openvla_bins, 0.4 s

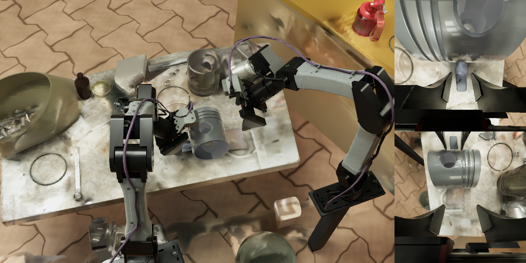R 132 -50 1420, -67 47 57, -17 -85 50, 87. L -59 40 1462, 66 30 69, 21 81 -55, 52. Camera 1273, 1 -55 -84

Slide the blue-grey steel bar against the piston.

128 127 127 127 127 128 255 116 112 100 130 128 129 153
